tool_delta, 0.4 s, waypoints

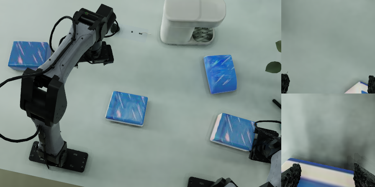R 402 1042 58, -3 97 22, -22 21 -95, 63. L -174 964 323, -20 97 -12, 96 22 18, 93. Camera 1072, 0 98 22, 100 0 0

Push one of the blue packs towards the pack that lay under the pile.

R441485500505504501499 L526446496510511467501
